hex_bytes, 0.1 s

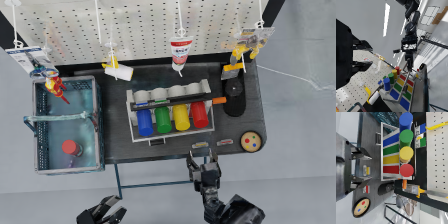R 100 1498 206, -12 51 85, 99 0 14, 55. L -143 1341 43, 76 -26 59, -44 46 77, 35. Camera 1603, 0 97 22, 100 0 0

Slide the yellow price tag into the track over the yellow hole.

7AF813829800800800796800800800800800800AA0
